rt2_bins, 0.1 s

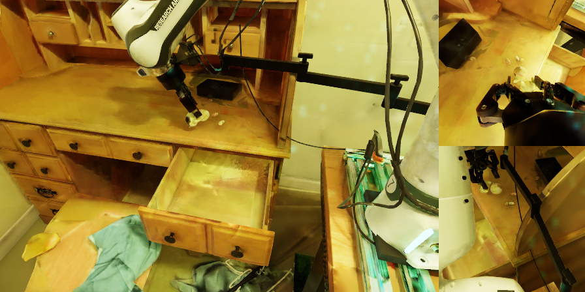R 541 -275 88, -42 -25 -87, -50 86 0, 63. Camera 282 418 509, 20 -77 -61, -97 -25 0

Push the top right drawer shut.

0 125 140 126 126 129 135 63
